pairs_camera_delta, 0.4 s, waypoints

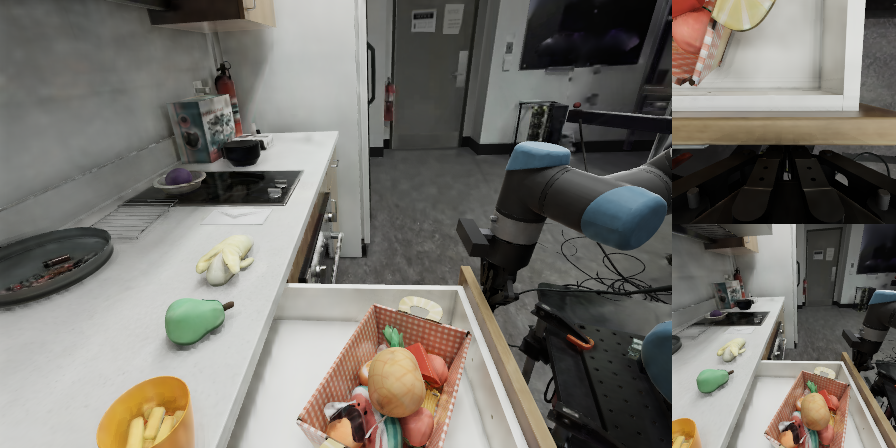R 288 154 621, -5 89 46, 9 -46 89, 1. Camera 566, -5 -89 -46

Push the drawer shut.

position x=-32 y=+0 z=+6 rotation rx=+0.6 ry=-1.7 rz=+3.2 grip=-1
